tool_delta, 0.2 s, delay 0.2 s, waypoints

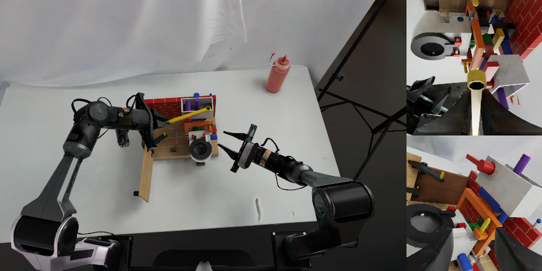R 65 748 335, -85 13 51, 41 -45 80, 39. L -123 659 353, 62 72 31, -27 -18 95, 8. Camera 940, -1 91 42, 100 1 0

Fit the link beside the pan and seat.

R500499501499500500501 L530490539507514508492
